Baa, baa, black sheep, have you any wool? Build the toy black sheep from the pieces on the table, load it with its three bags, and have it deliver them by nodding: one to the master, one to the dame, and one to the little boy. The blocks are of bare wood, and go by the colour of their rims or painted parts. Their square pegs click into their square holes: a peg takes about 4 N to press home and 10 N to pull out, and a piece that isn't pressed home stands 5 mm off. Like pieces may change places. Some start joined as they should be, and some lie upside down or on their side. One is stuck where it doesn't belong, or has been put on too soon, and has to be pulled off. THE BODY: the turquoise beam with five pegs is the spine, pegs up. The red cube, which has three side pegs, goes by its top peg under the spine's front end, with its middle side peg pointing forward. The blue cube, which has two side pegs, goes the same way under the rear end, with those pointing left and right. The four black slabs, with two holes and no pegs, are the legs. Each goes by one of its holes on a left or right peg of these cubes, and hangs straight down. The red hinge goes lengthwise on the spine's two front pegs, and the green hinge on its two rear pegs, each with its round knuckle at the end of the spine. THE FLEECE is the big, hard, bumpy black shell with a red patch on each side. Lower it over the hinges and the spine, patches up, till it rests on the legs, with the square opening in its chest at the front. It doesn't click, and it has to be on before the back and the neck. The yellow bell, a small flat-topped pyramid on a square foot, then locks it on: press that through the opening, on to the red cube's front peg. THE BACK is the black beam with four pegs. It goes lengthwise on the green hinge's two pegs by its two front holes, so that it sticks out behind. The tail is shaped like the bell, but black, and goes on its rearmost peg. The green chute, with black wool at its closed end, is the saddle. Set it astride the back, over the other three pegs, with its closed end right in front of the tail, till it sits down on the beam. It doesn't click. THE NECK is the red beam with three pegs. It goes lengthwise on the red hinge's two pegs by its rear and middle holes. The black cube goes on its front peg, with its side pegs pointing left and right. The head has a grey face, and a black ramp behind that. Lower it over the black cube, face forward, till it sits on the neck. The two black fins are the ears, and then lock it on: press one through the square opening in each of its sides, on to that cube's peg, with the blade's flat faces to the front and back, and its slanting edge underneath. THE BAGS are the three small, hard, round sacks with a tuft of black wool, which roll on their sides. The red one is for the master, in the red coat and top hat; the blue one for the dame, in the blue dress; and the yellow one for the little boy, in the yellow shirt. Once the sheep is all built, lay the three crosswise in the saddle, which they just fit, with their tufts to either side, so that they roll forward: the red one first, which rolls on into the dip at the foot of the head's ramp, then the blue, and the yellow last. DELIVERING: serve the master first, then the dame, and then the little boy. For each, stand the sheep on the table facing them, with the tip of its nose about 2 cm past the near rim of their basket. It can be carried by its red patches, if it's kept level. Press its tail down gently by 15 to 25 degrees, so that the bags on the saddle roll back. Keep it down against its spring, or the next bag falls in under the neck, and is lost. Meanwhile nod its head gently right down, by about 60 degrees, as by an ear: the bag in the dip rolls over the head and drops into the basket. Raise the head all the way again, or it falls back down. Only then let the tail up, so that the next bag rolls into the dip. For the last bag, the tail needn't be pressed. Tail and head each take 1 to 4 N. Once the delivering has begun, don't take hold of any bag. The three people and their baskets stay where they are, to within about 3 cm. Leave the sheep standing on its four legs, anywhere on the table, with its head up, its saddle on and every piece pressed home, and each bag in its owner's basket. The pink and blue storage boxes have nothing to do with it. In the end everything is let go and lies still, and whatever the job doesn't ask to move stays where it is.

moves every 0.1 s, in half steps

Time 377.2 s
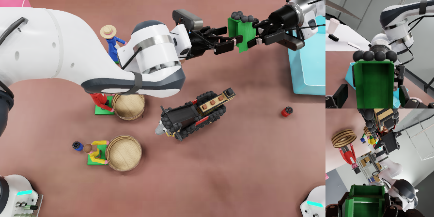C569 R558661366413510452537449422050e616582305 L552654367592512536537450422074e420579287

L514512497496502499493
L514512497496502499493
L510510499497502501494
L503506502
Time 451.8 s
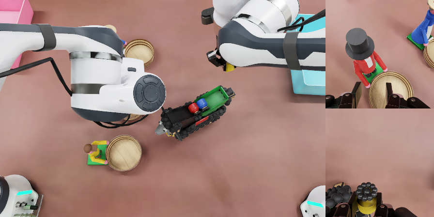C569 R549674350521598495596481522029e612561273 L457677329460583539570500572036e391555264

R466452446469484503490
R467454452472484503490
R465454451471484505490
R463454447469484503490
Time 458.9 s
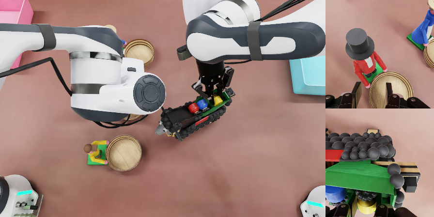C569 R539681324526587457587498549029e604569284 L457677329460583539570499572036e391555264

R496496507
R496494507
R498494503
R499496502
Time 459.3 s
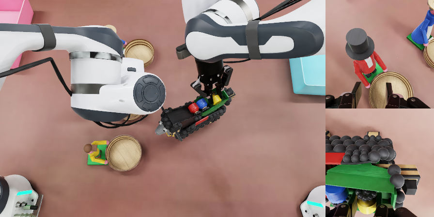C569 R538681325525587457587499549029e604570285 L457677329460583539570499572036e391555264

R501496498
R501496498
hold
hold
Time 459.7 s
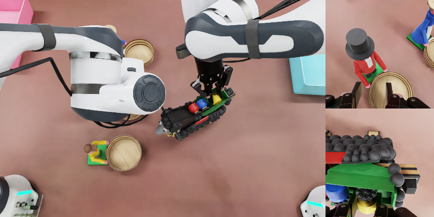C569 R538681325526587457587499549029e604570285 L457677329460583539570499572036e391555264

hold
hold
hold
R500500500500500500514 L501500498497506501500
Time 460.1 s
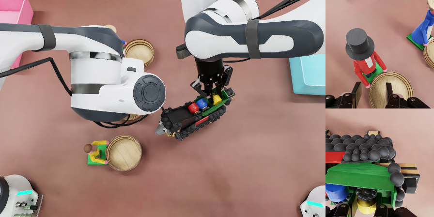C569 R538681325526586457587499549029e604570285 L457677329460583539570499572036e391555264

R500500500500500500507 L501498496495512504500
R499492502500500500507 L501496491490524508500
R498482503 L502494489485536512500
R496462507 L503492485483544515500
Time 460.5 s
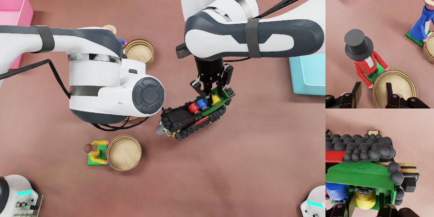C569 R538679325526586457587498549036e604570285 L457677328460583540576505564036e390554263

R495444511 L504490483481550514500
R495442511501486506500 L505490482480552516500
R494448508502474511500 L506492480480554516500
R496460502504462515540 L507492478480554516490
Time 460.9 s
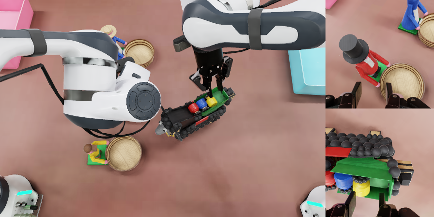C569 R536673328527587458584501555036e603570285 L456675325463583542588518543036e388553261

R496468495505454518540 L509494479480554516490
R494480487507452519540 L509494479482554517491
R491490484508450520538 L509494479482554517500
R492502483508450520525 L509494479482554517500
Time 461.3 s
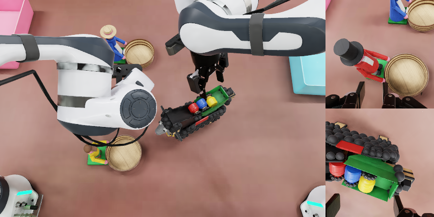C569 R534670327528590466568506573082e603568282 L456674322466583543594530518026e385553259

R494510479508448520512 L509492479482554517500
R497512479508448520500 L510492481483556518500
R499514480510448521500 L510492481483556518500
R500512481510448521500 L509492479483556518500
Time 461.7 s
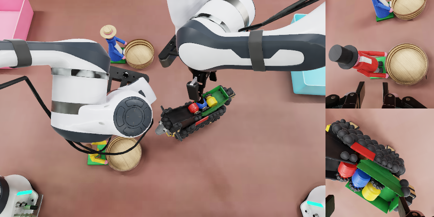C569 R530672326527593475547511588088e604567279 L456673320468584545591539491026e383552257

R502510479510450521500 L509492479483554518500
R504510479510450521500 L510492481485554519500
R504510479510450521500 L510490481485554519500
R505512482510448521500 L510490481485556519500
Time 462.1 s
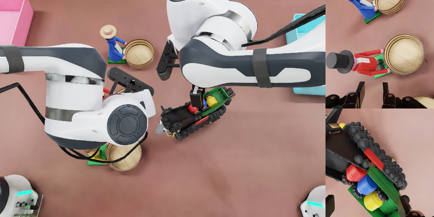C569 R528674324522596483522512597088e605564275 L456671317471584546581547465026e380551255

R507512483510448521500 L510490481486556517500
R507512483510450521500 L510490481486556517500
R508512484511450519500 L508490481488556518500
R508510484511450519500 L509490482487556520500
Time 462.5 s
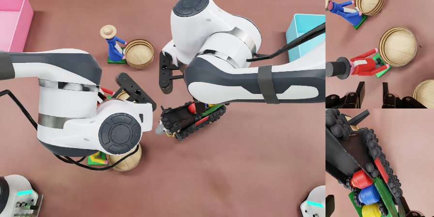C569 R525677323516598490496511599088e607562272 L457670314474584547564551443026e377551253

R508510484511450519500 L509490482488556521500
R508510484510450521500 L511490483490554519500
R510510485508452520500 L511490483490554519500
R511510483508454520500 L511490483490556519500
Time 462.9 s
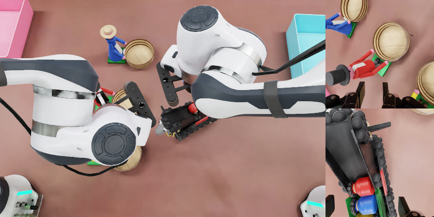C569 R523679322509600496470506595088e608560268 L457669311477584548541554426026e374551251

R509508482507456519500 L509488482490556519500
R510506481506466516500 L508488484490556519500
R512502479504476515500 L508488484491556521500
R514498483502488511500 L509488487491554521500
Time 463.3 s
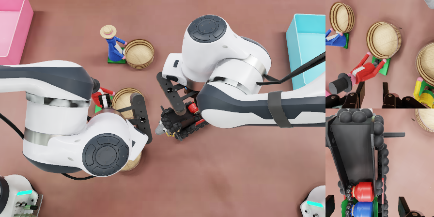C569 R522681321503600500452501588088e609560267 L457667309480584550514553416026e371551250

R515496484502494508500 L510488485490554522500
R516494487500498507500 L510488485490554522500
R516494487500500507500 L510488485490556522500e479500484
R516494487500502507500 L509488487493556522500e478502483
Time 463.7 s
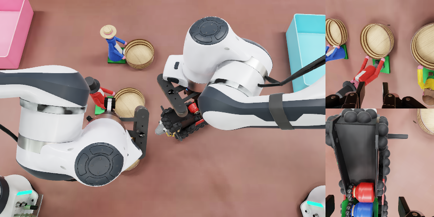C569 R521681321502600501450501587088e610559266 L457666306482584551486549414026e369551249

R516494487500502507500 L509488487493554522500
R518494488 L508488484493554522500
R517496489 L508488484495554523500
R512498493 L509488482495556523500
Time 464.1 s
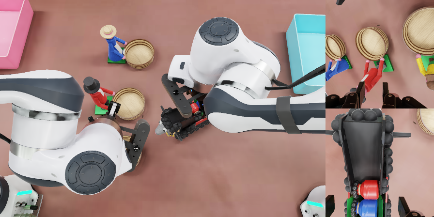C569 R524680319500600501451499587088e612558263 L457665304485584552459542419026e366551247

R503502495 L510486481495556523500
L512486482496556521500
R494504501 L511486483497554522500
R493502503 L511486483497554522500
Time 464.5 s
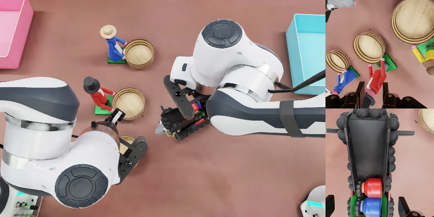C569 R524680319500600501451499587088e612557261 L458663301488584553435534432026e363551246

R493502503 L511486483496554524500
R493502503 L510486485496554524500
R493502503 L510486485496554524500
R493502503 L509486487498554525500
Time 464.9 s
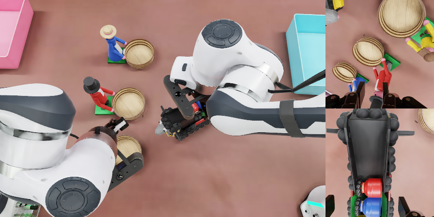C569 R524680319500600501451499587088e612557261 L458662298490583555416523450026e360551246

R493502503 L510486485498556525500
R493502503 L510486485498554525500
R493502503 L508486484498554525500
R493502503 L508488491499540516500
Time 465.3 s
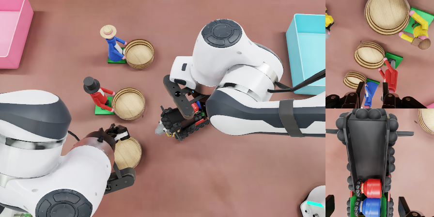C569 R524680319500600501451499587088e612558262 L459661296493583556404511473026e358552246

R496502502 L508486491499538516500
L508486491501540517500
L508488491499538516500
L510488492498532513500
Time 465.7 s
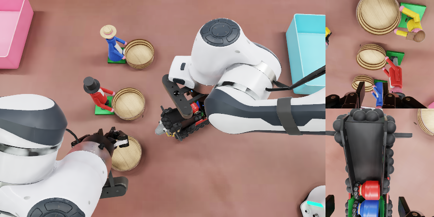C569 R523680319499600501451499587088e612558262 L459660294495582557401502489026e355552246

L509490497500522507500
L509492501499514504500
L508494503499510502500
L508494503500508500500
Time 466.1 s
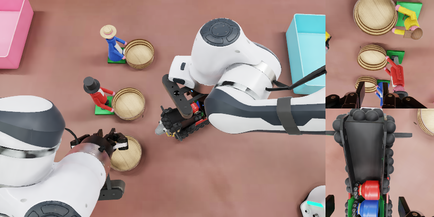C569 R523680319499600501451499587088e612558263 L459660293496582557400499494026e355552246

L508494503500506500500
L508494503
L506496502
L504498501
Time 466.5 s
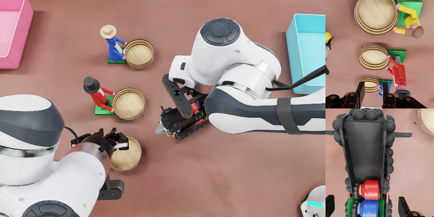C569 R523680319499600501451499587088e612558263 L460659294497582557400499496026e354552246

hold
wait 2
R501520498
R499538497
R499546497
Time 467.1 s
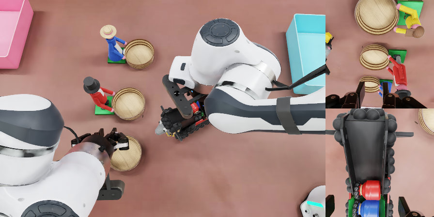C569 R524681319500600500451500587088e611558263 L460659294497582557400499496026e354552246

R498556499
R499556502
R499552504
R499546504
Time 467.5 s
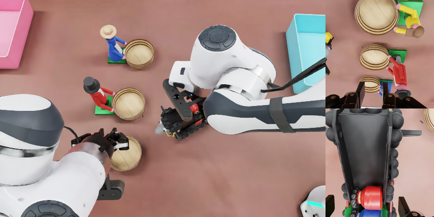C569 R524687318500600498450502587088e610559267 L460659294497582557400499496026e354552246

R499538504506502499500
R498536503506504499500
R498534503507504500500
R496528502507504500500
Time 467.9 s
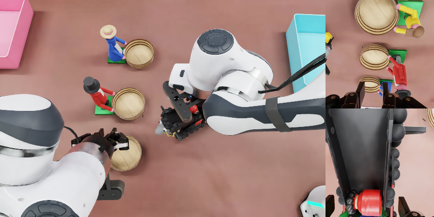C569 R524691319500600497450502587088e609560269 L460659294497582557400499496026e354552246

R498526503507502500500
R499522502507502500500
R498520503507502500500
R499518502507504500500
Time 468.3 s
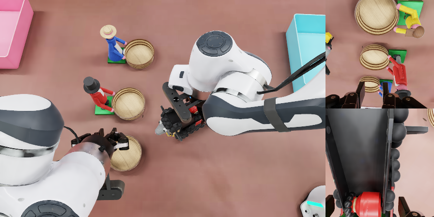C569 R524692319500600498450502587088e609561270 L460659294497582557400499496026e354552246

R499518502507504500500
R499516502507504500500
R499516502507502500500
R500514500
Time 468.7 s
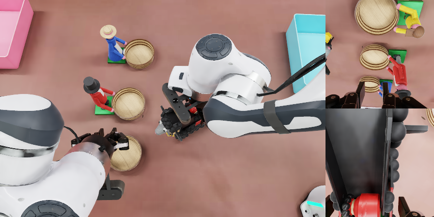C569 R523693319500600500451500587088e608561270 L460659294497582557400499496026e354552246

R500510500
R502504501
hold
hold
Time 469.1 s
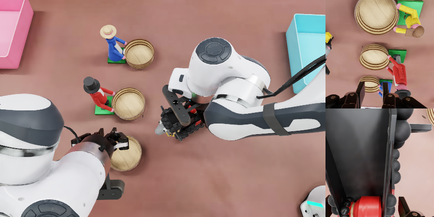C569 R524694319500600501451499587088e608561270 L460659294497582557400499496026e354552246

hold
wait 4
R500498500500500500460
R500498500500500500460
R500498500500500500460
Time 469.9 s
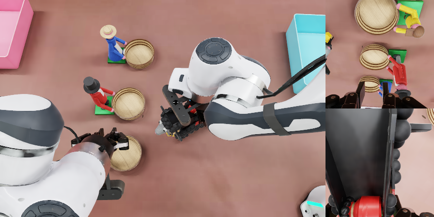C569 R524694319500600501451499587073e608561270 L460659294497582557400499496026e354552246

R500498500500500500460
R500498500500500500460
R500498500500500500460
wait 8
R500488500
R500478500
R500454500500502500490
R500428500500504500490
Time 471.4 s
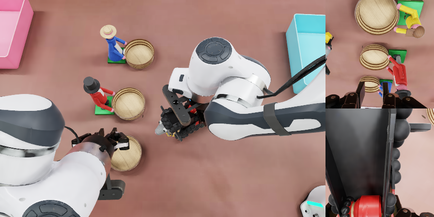C569 R524694319500600501451500587073e608561270 L460659294497582557400499496026e355552246

R486414522500520500490
R470402542499536502490
R450414568499546504490
R439434582499548504490
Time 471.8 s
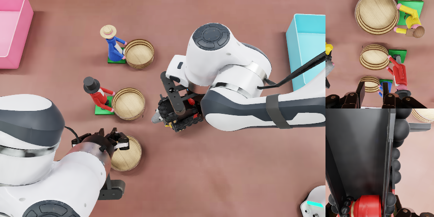C569 R522685324502600502466499594073e609561269 L460659294497582557400499496026e355552246

R443458575497540505490
R441486571497536505490
R444502566496532502490
R446506560497530501490
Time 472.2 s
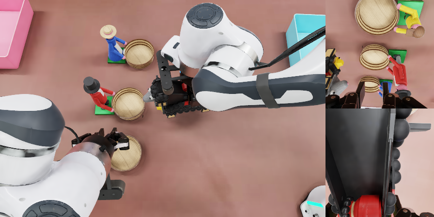C569 R517684333500600501484499599073e606564275 L460659294497582557400499496026e355552246

R450502553500524500490
R459502540500518500490
R470500528500514500490
R478498519500510500490
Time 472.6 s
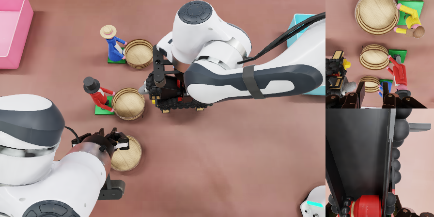C569 R514689337500600499494501600073e603568281 L460659294497582557400499496026e355552246

R481496514503508499490
R483496515503506499490
R481492514503506502490
R480492516
